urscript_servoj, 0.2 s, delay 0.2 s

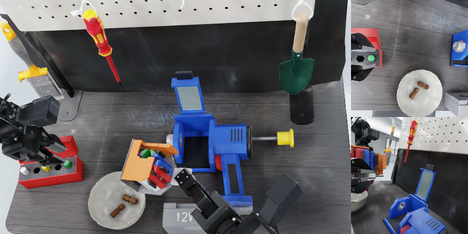R joints -22 -44 77 -96 -122 -20 17, 430 -49 165, 72 67 -17, 1 -27 -96, 7. L joints -38 38 -54 -70 -9 24 -64, 499 255 102, 5 -30 -95, -99 -17 0, 22. Camera 154 -200 856, 49 23 -84, 12 -97 -19
servoj([-0.3778, -0.7732, 1.3395, -1.6731, -2.1308, -0.3415, 0.2887]) # right
rq_move(238) # right
servoj([-0.6592, 0.6622, -0.9365, -1.2257, -0.1649, 0.4143, -1.1153]) # left
rq_move(202) # left

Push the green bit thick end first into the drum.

rq_move(255) # right
servoj([-0.6524, 0.6521, -0.9332, -1.2053, -0.1595, 0.4110, -1.0944]) # left
rq_move(203) # left
